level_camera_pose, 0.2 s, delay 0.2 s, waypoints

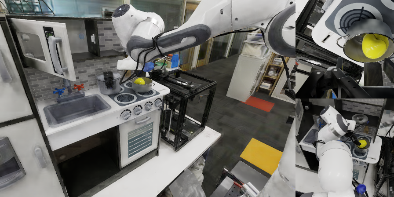R -13 266 772, 22 81 54, -96 9 26, 69. Camera 909, 2 48 88, 100 -4 0
R497567443522581554404509526069

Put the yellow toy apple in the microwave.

R497569443517587547406501533072
